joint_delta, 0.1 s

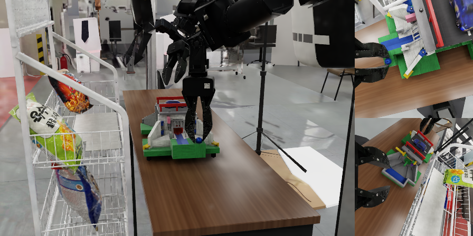R joints -33 -84 45 -105 -79 42 25, 427 -322 160, 33 55 -77, 54 -78 -32, 48. L joints -86 28 -108 -103 11 56 -60, 436 103 91, 1 5 -100, -94 34 1, 18. Camera 698 1046 438, -20 -94 -29, -98 21 0

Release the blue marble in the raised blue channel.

R500500500500500500500499 L500498500502500501498482
